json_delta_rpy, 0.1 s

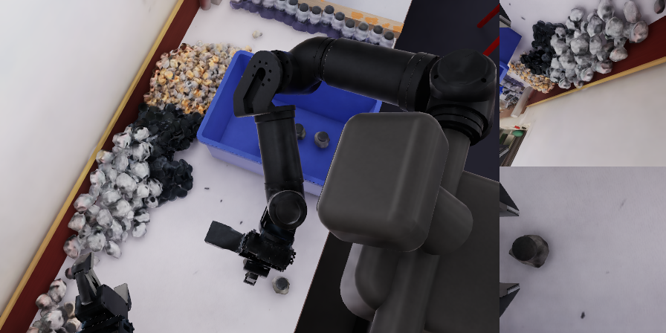R 218 38 73, 10 1 -100, 0 -100 -1, 68. L 472 184 303, 50 -72 -48, 49 -23 84, 105. Camera 166 212 1195, 13 -33 -93, -93 -37 0

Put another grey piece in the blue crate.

{"right": {"position": {"x": 4.8, "y": -0.3, "z": -10.1}, "grip": 0.64}}
